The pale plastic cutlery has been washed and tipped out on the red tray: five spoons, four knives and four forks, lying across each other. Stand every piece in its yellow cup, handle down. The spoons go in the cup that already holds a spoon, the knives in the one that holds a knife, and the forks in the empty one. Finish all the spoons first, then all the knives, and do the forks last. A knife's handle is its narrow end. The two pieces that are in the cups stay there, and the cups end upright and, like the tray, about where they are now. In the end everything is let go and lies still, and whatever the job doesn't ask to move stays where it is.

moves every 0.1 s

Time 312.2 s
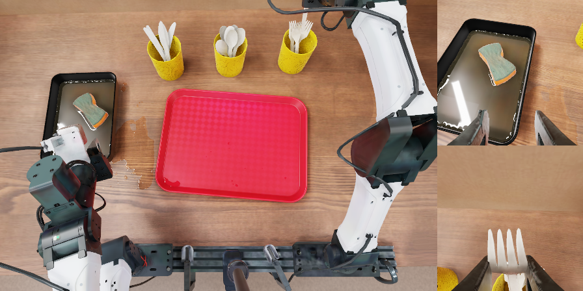C574 R553639385489568573599508508025 L424658297478553582597500526037

R505545493496503498490
R505531491
R505524490501502498490
R505525490
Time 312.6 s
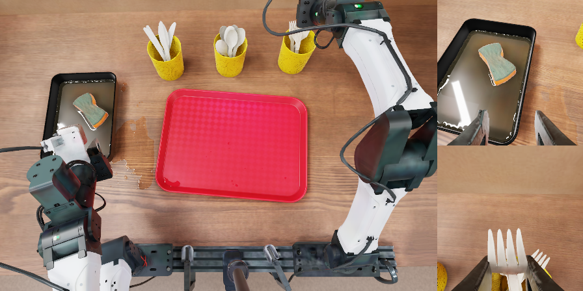C574 R553651382489569572599508508025 L424658297478553582597500526037

R504520493
R504522493
R504519494
R504519493
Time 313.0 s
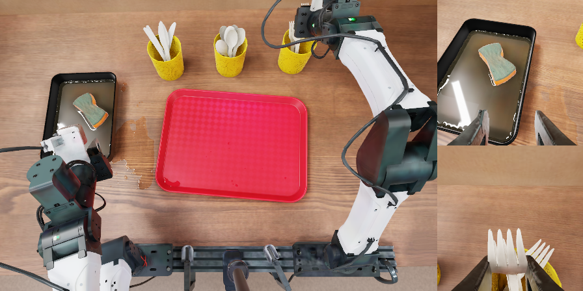C574 R553658381489569571599508507025 L424658297478553582597500526037

R504513495
R504510496
R505509496
R505511495
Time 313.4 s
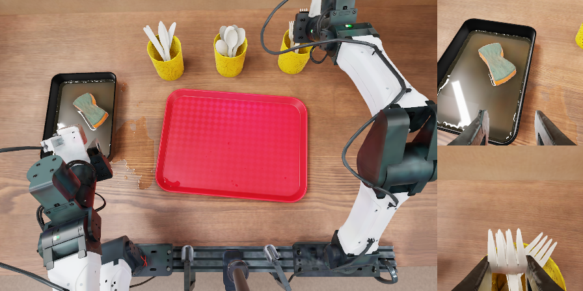C574 R553661380489570571599508507025 L424658297478553582597500526037

R504511495
R504510496
R504509496
R504507496
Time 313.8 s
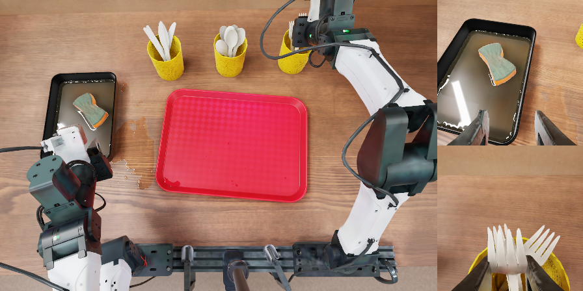C574 R553664379489570571599508507025 L424658297478553582597500526037

R504505497
R504503497
R504503498
R503503497
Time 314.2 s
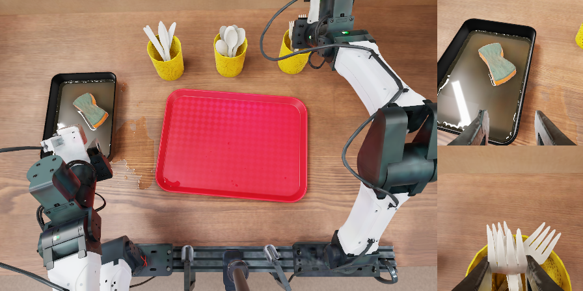C574 R553664379489570571599508507025 L424658297478553582597500526037

R503502498
R504502498
R504502498501502498514
R504502498501502498512
R504502498500502499510
